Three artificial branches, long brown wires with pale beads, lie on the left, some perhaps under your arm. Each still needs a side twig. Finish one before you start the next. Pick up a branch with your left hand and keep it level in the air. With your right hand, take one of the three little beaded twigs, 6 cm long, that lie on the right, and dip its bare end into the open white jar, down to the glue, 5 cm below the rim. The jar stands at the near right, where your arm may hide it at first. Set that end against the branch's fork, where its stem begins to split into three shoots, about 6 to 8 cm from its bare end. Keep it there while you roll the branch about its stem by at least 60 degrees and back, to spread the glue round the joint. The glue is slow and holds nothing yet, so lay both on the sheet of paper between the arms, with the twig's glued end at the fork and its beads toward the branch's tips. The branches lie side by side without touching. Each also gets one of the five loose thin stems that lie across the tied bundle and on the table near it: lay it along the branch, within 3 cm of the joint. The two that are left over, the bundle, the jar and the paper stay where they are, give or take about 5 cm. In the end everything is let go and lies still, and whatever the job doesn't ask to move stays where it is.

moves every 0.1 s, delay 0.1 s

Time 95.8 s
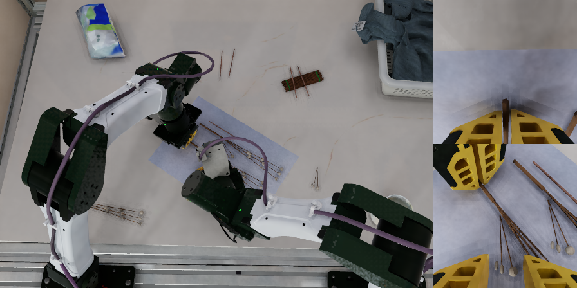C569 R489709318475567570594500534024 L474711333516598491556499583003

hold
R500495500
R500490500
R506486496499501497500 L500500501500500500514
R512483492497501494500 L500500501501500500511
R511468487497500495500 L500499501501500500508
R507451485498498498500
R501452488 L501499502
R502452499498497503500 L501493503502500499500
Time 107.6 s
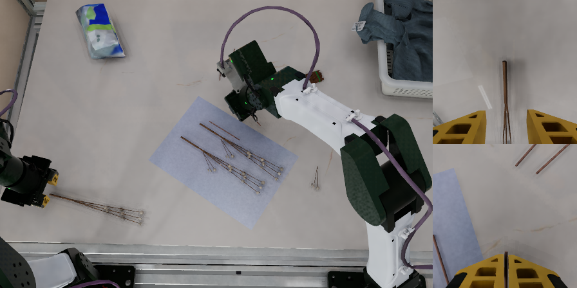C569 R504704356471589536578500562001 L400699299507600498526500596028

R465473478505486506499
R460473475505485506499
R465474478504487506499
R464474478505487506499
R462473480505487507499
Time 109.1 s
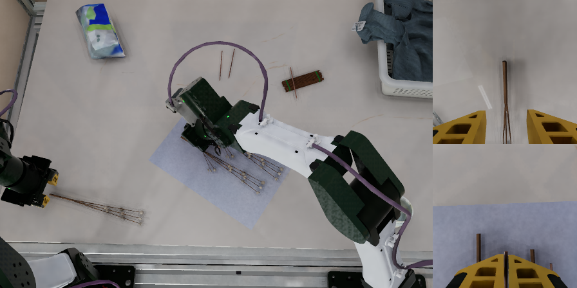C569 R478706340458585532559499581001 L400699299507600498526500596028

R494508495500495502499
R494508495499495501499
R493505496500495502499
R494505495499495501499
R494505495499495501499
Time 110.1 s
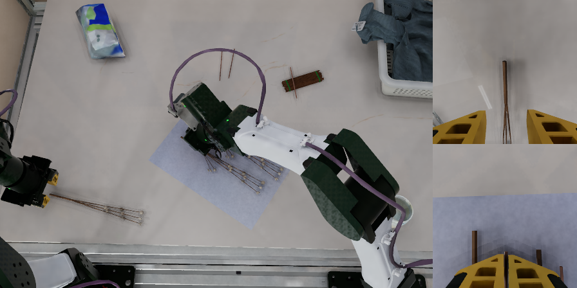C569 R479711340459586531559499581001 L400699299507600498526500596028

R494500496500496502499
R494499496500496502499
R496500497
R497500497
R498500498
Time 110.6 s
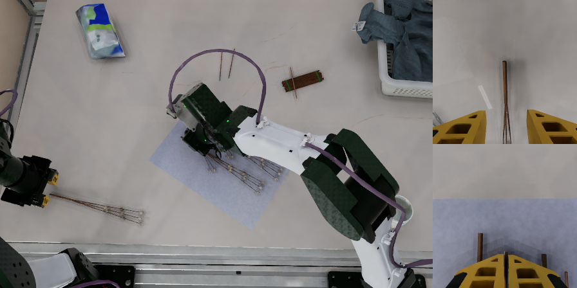C569 R477711339456585530556500583001 L400699299507600498526500596028

hold
hold
hold
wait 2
R501494500500501499514
R501488500500501499507
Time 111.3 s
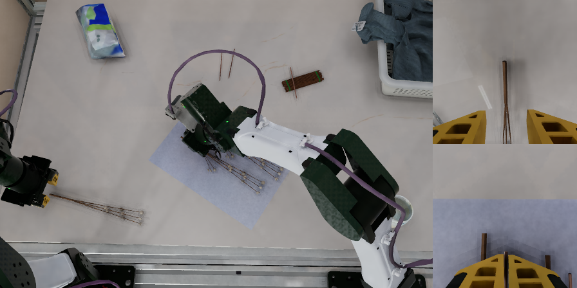C569 R477711339456585529555500583002 L400699299507600498526500596028

R505478499498502498500
R509468498497504496500
R512446502502510500500
R515426507508517505500
R525429504513523508500
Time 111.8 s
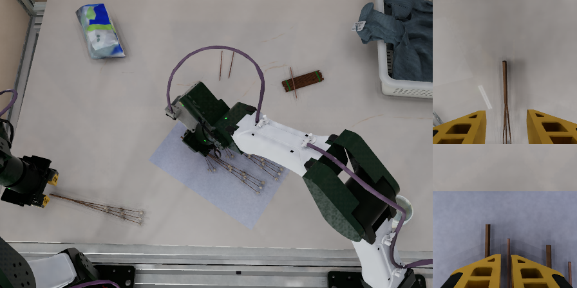C569 R479706337459587528558501582006 L400699299507600498526500596028

R533441501515528510500
R542466495513529508530
R543480495512530507530
R535481501511527507517
R534476501513527508500
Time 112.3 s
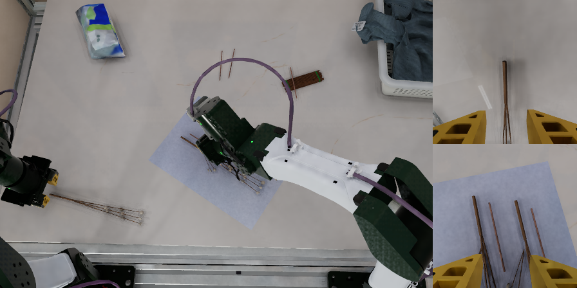C569 R491698331465582545575495566035 L400699299507600498526500596028

R534472501514527509500
R533473500513525508500
R535475499513526508500
R538477498514527508500
R535480498512524507500
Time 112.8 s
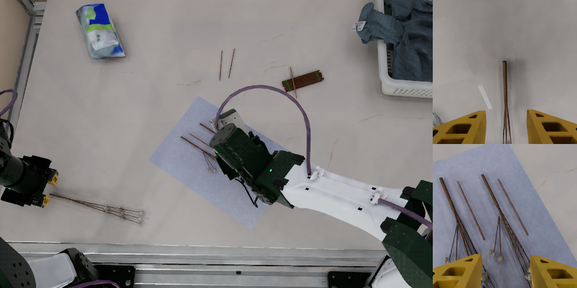C569 R504698325477576560589491545035 L400699299507600498526500596028

R538479497512525507500
R540479496513526507500
R537481496512524506500
R539482494513525506500
R543484493513526505500
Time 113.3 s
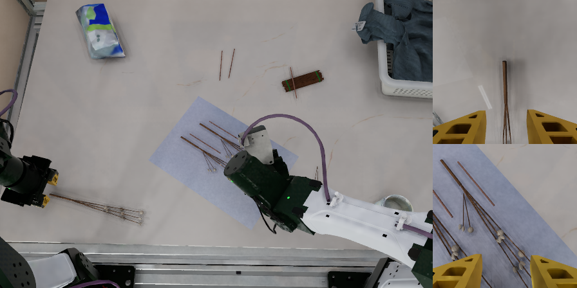C569 R516698319489571570597491525035 L400699299507600498526500596028

R541485493512524504500
R545485492512525504500
R548486490513527504500
R545488491511523503500
R548489489512524502500
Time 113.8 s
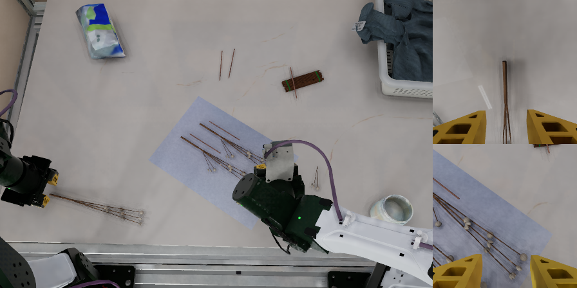C569 R526698313501565576600493504035 L400699299507600498526500596028

R551490488513526503500
R545490489512523502500
R546491489512523502500
R544491490512522502500
R543492490512520501500
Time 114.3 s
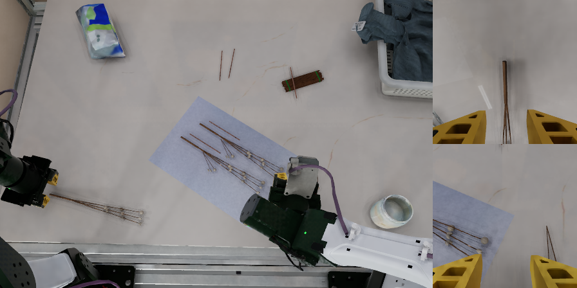C569 R537699308515560578598498482035 L400699299507600498526500596028

R540493491512518500500
R536492493511515499500
R532492494510513498500
R529493496509511497500
R527493496509510496500
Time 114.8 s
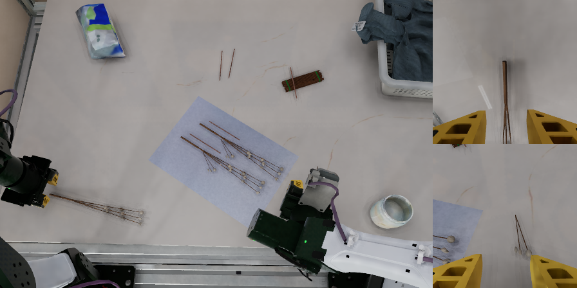C569 R545701303525557578594504467035 L400699299507600498526500596028

R523492498508507495500
R521493498507505493500
R520494499506504492500
R520496498505503490500
R519494498505502491500
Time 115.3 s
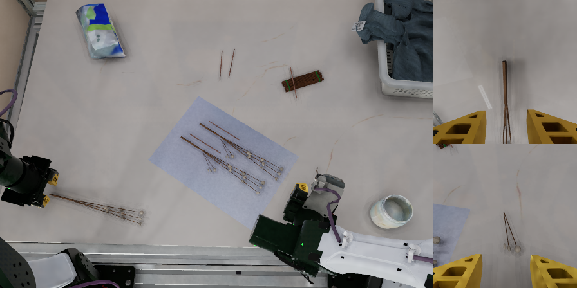C569 R547703301529556577592505462035 L400699299507600498526500596028

R518492499505502492500
R516489501506502492500
R515489502506502493500
R515488502506502493500
R515488502506502493500
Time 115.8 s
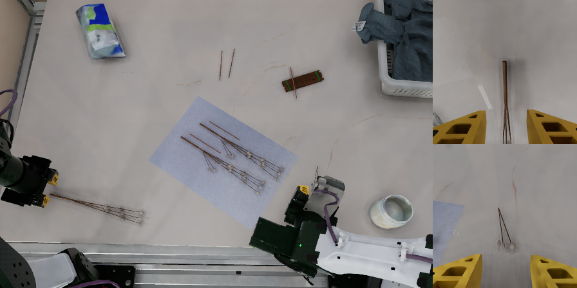C569 R548704301530556577592503462035 L400699299507600498526500596028

R514489502505502493500
R511491501504501494500
R508493501503500496500
R504496500
R502497500
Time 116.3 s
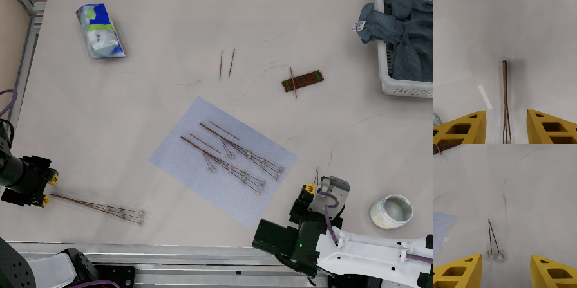C569 R552702301535550579592499461035 L400699299507600498526500596028

hold
hold
hold
hold
hold
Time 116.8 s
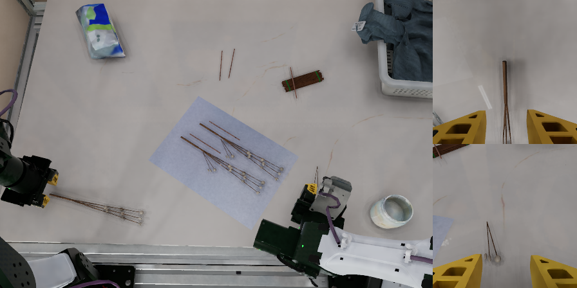C569 R552701301535550579592499461035 L400699299507600498526500596028

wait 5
R497507504 L500506500500499498500
R496512509 L500513500499499496500
R491517515500499502500 L498521503500500494500
R487519518501498503500 L498525506502501493500
R483518518501497504500 L499524507503503493500
R485512514501497504500 L502518504503503495500
